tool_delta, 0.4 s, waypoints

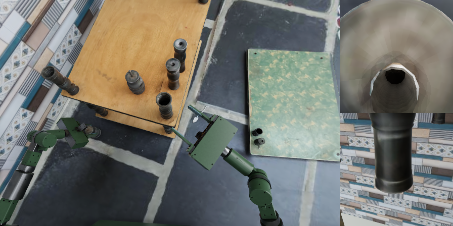R 21 556 145, -78 -11 62, -62 -1 -79, 85. L -457 940 190, 34 90 27, 62 0 -79, 54. Base. Camera 1009, -4 96 29, 100 4 0

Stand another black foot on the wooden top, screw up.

R500500500500500500501 L502501497500500501460 B500500500
